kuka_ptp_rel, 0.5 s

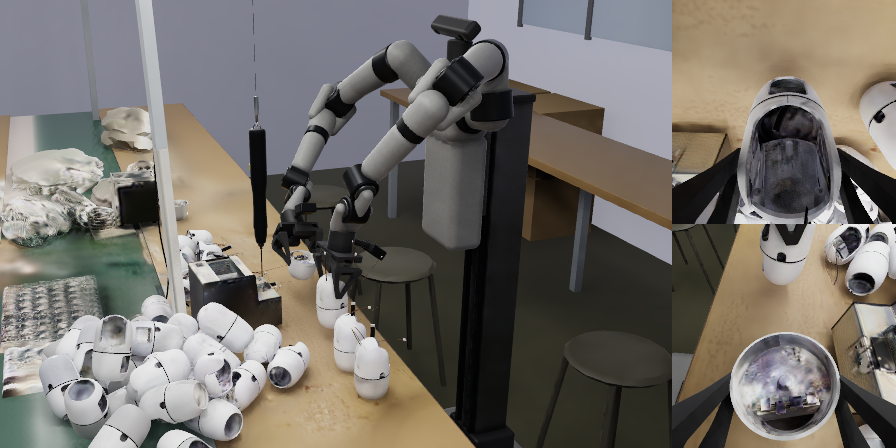R joints -43 49 -74 -98 22 -8 -32, 379 -9 111, 5 81 -58, 99 4 14, 69. L joints -89 42 -115 -94 -40 -16 -30, 376 189 123, 20 2 -98, -11 99 0, 67. Camera 930 1692 857, -33 -88 -34, -94 35 0

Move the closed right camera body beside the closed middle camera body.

R: PTP_REL {A1 5.51, A2 1.39, A3 0.33, A4 -3.47, A5 5.53, A6 1.23, A7 5.21}
R: GRIP(58.6)
L: PTP_REL {A1 2.30, A2 1.69, A3 1.74, A4 1.55, A5 -6.17, A6 -2.94, A7 2.33}
L: GRIP(56.3)
